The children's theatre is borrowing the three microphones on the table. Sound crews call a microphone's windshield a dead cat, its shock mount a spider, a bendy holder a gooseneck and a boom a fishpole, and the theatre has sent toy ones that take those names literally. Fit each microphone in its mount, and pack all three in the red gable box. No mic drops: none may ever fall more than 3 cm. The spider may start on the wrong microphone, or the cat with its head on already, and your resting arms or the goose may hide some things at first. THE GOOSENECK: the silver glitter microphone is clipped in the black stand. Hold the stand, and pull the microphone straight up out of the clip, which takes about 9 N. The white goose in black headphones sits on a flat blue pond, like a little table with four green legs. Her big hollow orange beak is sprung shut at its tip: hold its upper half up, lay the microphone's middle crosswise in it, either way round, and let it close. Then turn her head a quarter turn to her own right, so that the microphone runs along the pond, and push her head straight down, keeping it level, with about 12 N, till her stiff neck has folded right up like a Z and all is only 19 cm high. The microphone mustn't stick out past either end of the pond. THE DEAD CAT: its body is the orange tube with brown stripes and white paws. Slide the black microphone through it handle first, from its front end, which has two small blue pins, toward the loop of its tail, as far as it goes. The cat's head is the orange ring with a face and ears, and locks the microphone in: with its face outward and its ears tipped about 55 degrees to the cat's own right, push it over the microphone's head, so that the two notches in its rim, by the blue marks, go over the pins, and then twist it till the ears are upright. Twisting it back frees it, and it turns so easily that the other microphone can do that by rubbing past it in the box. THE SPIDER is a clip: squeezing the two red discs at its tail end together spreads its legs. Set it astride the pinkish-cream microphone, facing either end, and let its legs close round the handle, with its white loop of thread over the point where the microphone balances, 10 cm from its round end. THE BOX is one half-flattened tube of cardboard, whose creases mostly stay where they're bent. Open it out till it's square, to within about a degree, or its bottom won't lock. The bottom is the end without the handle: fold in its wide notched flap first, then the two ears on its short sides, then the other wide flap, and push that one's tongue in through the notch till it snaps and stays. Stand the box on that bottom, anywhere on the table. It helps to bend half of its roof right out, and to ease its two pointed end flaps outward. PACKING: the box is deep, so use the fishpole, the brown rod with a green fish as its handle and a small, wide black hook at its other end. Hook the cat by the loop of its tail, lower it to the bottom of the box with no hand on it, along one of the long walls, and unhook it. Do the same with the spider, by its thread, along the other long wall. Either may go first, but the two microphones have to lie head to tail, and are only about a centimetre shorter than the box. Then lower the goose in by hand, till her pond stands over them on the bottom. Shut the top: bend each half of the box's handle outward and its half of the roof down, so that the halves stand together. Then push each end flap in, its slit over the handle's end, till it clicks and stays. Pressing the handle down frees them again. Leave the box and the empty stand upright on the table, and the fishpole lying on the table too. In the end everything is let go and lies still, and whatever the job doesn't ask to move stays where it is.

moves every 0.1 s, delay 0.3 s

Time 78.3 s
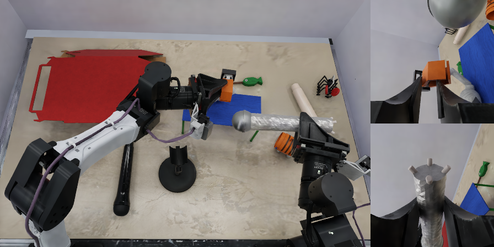C565 R575650324533498595514599497036 L534657349599511506492593464020

L499508498497500502500
L499508498497500502500
L499508498497500502500
L499508498497500502496
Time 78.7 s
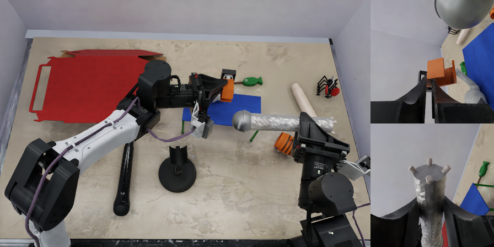C565 R575650324533498595514599497036 L534655349599510506493594466005

L498508498497500502496
L499508498497500502496
L499508498
L498503500492501502496
L497499502486501503496
L497500503478501504496
L498501502474501504496
L497501503473501504496
L497501503472501504496
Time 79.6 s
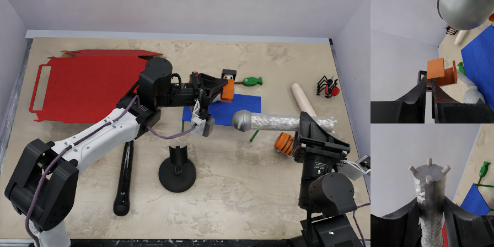C565 R575650324533498595514599497036 L534655349599512506491591460005

L496502502472501504496
L496503502471501504496
L495504501471501504496
L495504502471501504496
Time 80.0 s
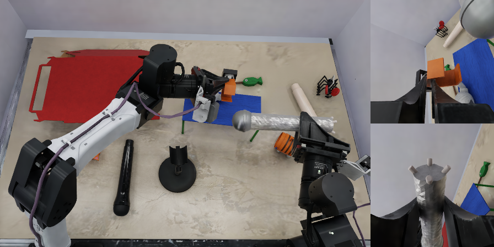C565 R575650324533498595514599497036 L535654350598517503488579440005

L494505502471501504496
L494505501471501504496
L494506501470501504496
L494505501470501504496
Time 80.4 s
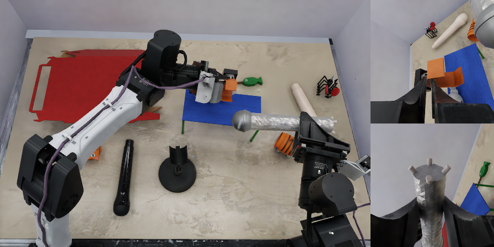C565 R575650324533498595514599497036 L535653351598521498486561422005

R486497504 L496505501472501504496
R472493509502501500490 L497505499474501504496
R470493509 L497505497480501504496
R470494510502503501490 L497505496486501503496
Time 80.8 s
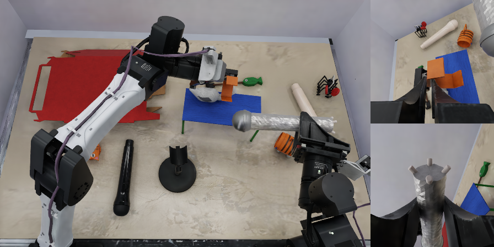C565 R575650324533498595514599497036 L535653353597523493484540410005

R476494508503507502490 L496506496491501501496
R484491505504507502490 L496505497494501500496
R479490505504506503490 L496505498495501500496
R483495505503506502490 L496506498495501500496
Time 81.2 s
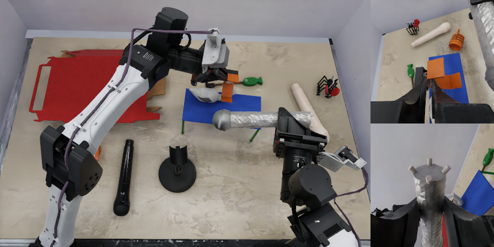C565 R563651328528500596516599496036 L536652353596524490484525404005

R482494505503506502490 L496506498496502500496
R485494502503504502490 L496506498496502500496
R491497502502504502490 L496505498496502500496
R494498501501504501490 L496505498496502500496
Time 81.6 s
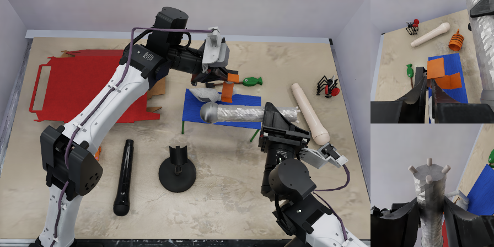C565 R554650331531498595516599497036 L536652353596524490484524404005

R491500502 L496506498496502500496
R489503502 L496505498496502500496
R491504501 L496506498496502500496
R493504500 L496506497496502500496
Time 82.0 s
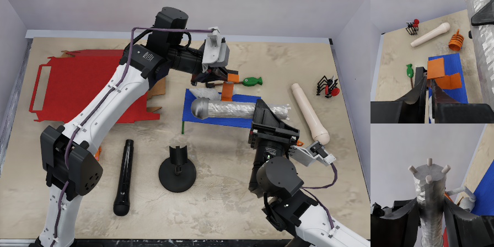C565 R550649332534497594515599498036 L536652353596524490484523404005

R493504500 L496505498496502500496
R491504501 L496506498496502500496
R493504500 L496505498496502500496
R495503499 L496505498496502500496
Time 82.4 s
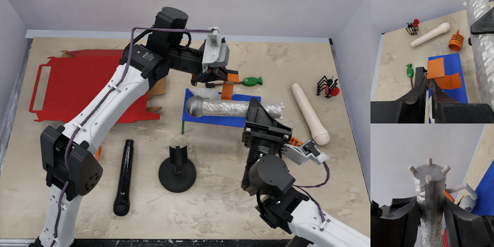C565 R547650333534497594515599498036 L536652353596524490484523404005

R498502498 L496505498496502500496
R499502498 L496506498496502500496
R499503498 L496505497496502500496
R499504498 L496505498496502500496
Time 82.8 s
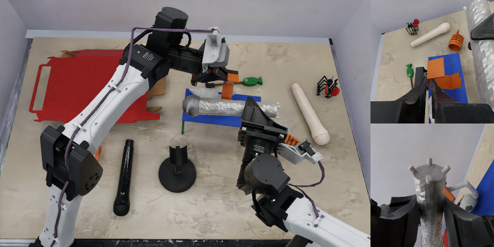C565 R545650333535496594514599499036 L536652353596524490484523404005

R499504498 L496505498496501500496
R499504498 L496505498496501500496
R499504498 L496505498496501500496
R499504498 L496505498496501500496
R499504498 L496505498497501500496
R499504498 L497506498497501500496
R499504499 L497506498
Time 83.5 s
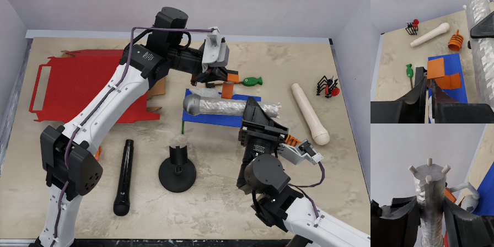C565 R545649333535496593514599499036 L535652353597524490484523404005

R500504499 L497506498
R500504499 L497505498
R501504499 L497505498
R501504499 L497506498
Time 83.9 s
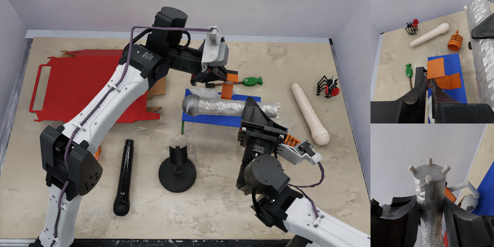C565 R545650333535496594514599499036 L535652353597524490484522404005

R501504500 L497505498
R501504500 L497505498
R501504500 L497505498
R501504500 L497505498
R501504500 L497506498
R501503500 L498505498
R501503500 L498505498
R501502500 L499505498
L499505498
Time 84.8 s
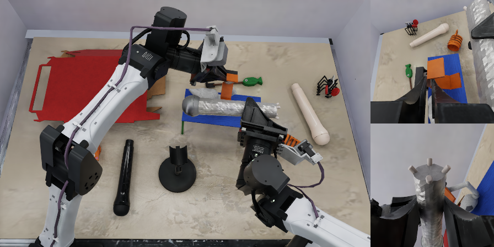C565 R545650333535496594515599498036 L535652353597523489484522404005

L499505498
R501499509500499502490 L499505498
R501497518502499503490 L499505498
R502498525502499503490 L499505498
R501499530502499504490 L499505498
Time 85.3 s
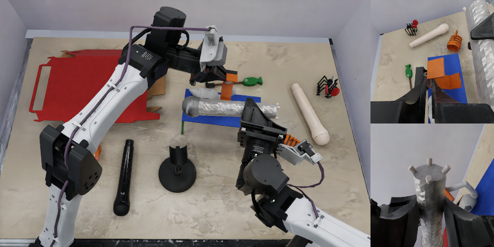C565 R545650333535497594515599498036 L535652353597523489483522404005

R499499529503498505490 L499505498
R498496528504497506490 L499505498
R498495525505497506490 L499505498498500502496
R499498523504497506490 L499505498498499503496
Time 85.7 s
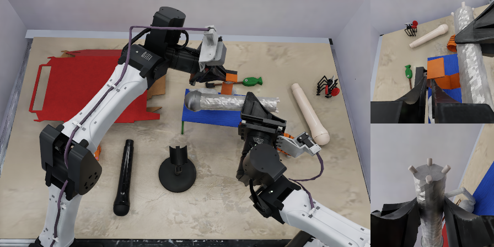C565 R546653339536498593518598495036 L535652353597522488483522404005

R499500518504498507490 L500505498498499503496
R499500516504498507490 L499505498498499503496
R499500513505498508490 L500504498
R500500512505499508490 L500504499
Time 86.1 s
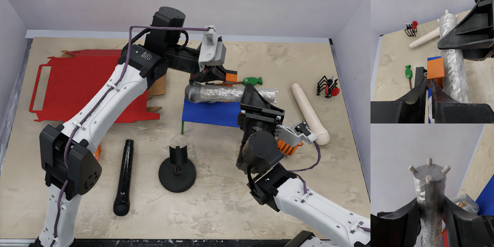C565 R547654346535499594516599495036 L535652353597522488483522404005

R501499510504499508490 L500504499
R502502507503500506490 L500504499
R503505505501501505490 L500504499
R503507504500501504490 L500504499
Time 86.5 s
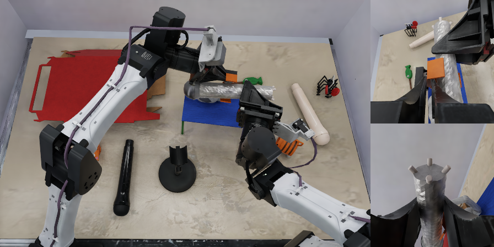C565 R546656349534499594511599497036 L535652353597522488483522404005

R504509504500501504490 L500504499
R504509503 L500504499
R504509503 L500504499
R505508503 L500504499
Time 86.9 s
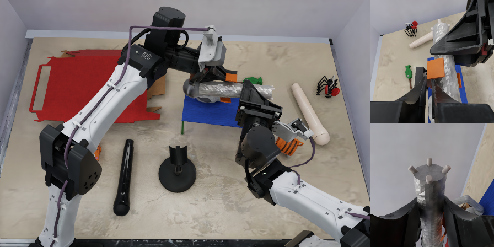C565 R546656349533499594508600498036 L535652353597522488483522404005

R505508503 L500504499
R505508503 L501504500
R505509503 L501504500
R505508503 L501504500
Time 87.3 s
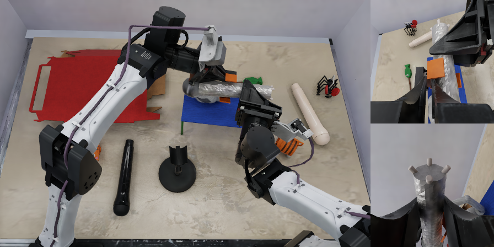C565 R546656350533499594507600499036 L534652353597523488483521404005

R505508503 L500504500
R505509502 L500504501
R505509503 L500504500
R505508502 L501504500
R505508502 L501504500
R505509502 L501504500
R506509502 L500504500
R506509502 L500504500
R505509502 L500504501
R505509502 L500504501
R506508502 L500504500
R505508502 L500503501
R506509502 L500504500
R506509502 L500504501
R505509502 L501504500
R505509502 L500504500
R506508502 L501504500
R506508502 L500504501
R507509502 L502503499506500500496
R508509502 L503502498513500499496
R506510502 L503502497517500498496
R504509502499502502490 L502501497519499497496
R505509502499502502490 L501502498518499497496
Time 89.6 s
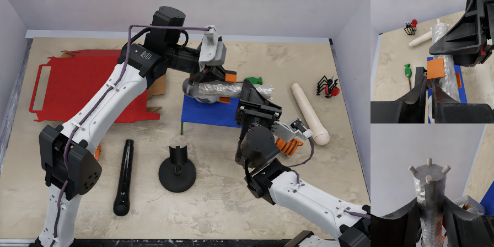C565 R546656350533499594506600499036 L534652353597523488483522404005

R505509502499502502490 L500502499517500497496
R505509502499502503490 L501501499512501498496
R506509502499503503490 L501501500509501499496
R506509502500503503490 L502501500506501499496
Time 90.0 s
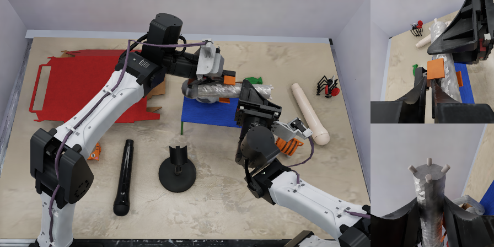C565 R545656350532499595507600499036 L534653352597523492484536408005

R506508502500503503490 L501501500505500499496
R506508502500503503490 L501501499504500499496
R506508502499503503490 L501502499504500499496
R506508502499503503490 L501501499504500499496
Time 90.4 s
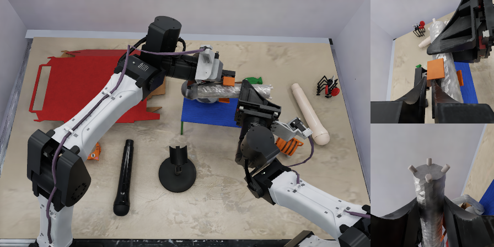C565 R545657350531499595507600499036 L534653352597522493484540410005

R506508502500503503490 L501501499504500499496
R504503501500503503490 L500501501498500500496
R501498499500504503490 L499501502493501501496
R500497498500504503490 L501499502491501501496
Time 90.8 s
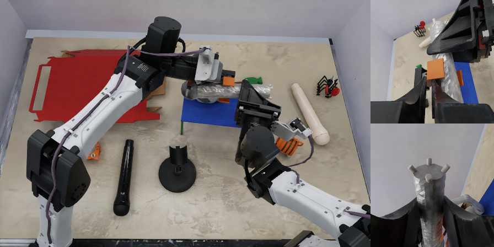C565 R545657350531499595507600499036 L533653352597522493484541410005

R501495498500504503490 L504497501490501501496
R501495499500503503490 L504498500493501500496
R500495499501502503490 L503498499495501499496
R503498500500501502490 L503498499497501498496
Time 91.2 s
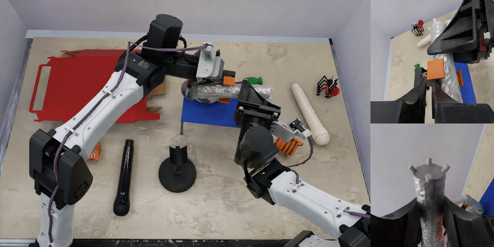C565 R545657350533500594507600498036 L534653352597524492484537408005

R505500500 L503498499498501498496
R505500500 L503498499498502498496
R506502500 L503499499498502498496
R507504500 L503498499499502498496
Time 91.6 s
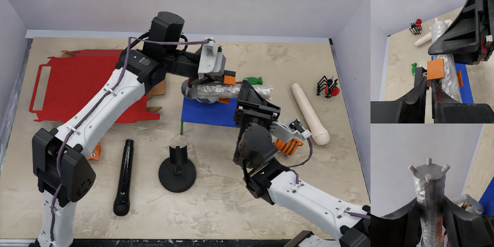C565 R545657349534500594507600497036 L534653352597525492484533407005

R508504500 L503499499499502498496
R506503500 L503498499499502498496
R504502500 L503498499499502497496
R504501500 L503498499499502497496
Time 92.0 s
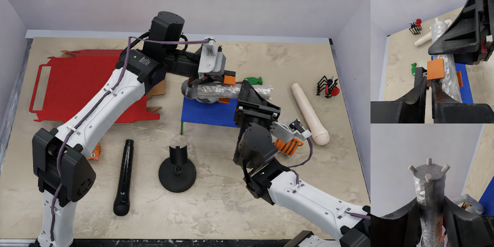C565 R545657349534500594507600497036 L534653352597525492484533407005

R504502500 L503498499499502498496
R504501500 L503499499499502498496
R504502500 L503499499499502498496
R504502500 L503498499499502497496
R504502500 L503498499499502497496
R504502500 L503498499499502498496
R504501500 L503499499499502498496
R504502500 L503498499499502498496
R504502500 L503498499499502497496
R504502500 L503498499499502497496
R504502500 L503498499499502498496
R504502500 L503499499499502498496
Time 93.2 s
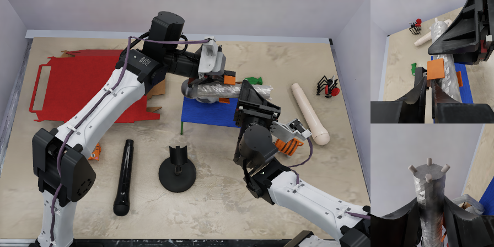C565 R545657349534500594506600497036 L534653352597525492484532407005

R504502499 L503498499499502498496
R502502499 L503498499499502497496
R502501499 L503498499499502497496
R502501499 L503499499499502498496
L503499499499502498496
L503498499499502498496
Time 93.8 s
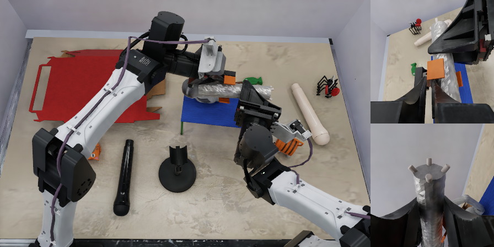C565 R545657349534501594505600498036 L534653352597525492484532407005

L503498499499502497496
L503498499499502497496
L503499499499502498496
L503499499499502498496
L503498499499502498496
L503498499499502498496
L503498499499502497496
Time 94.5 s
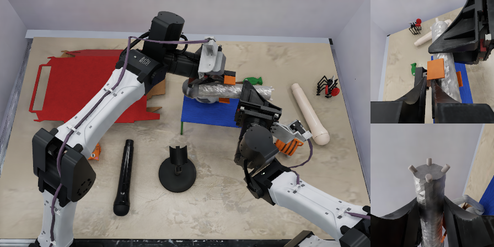C565 R546657349534500594504600498036 L534653352597525492484532407005

L501499499506501497496
L500500499512501496496
L500500498512501497514
L500499500510500497507
L500498501506500498505
R501498501 L500499500504500499500
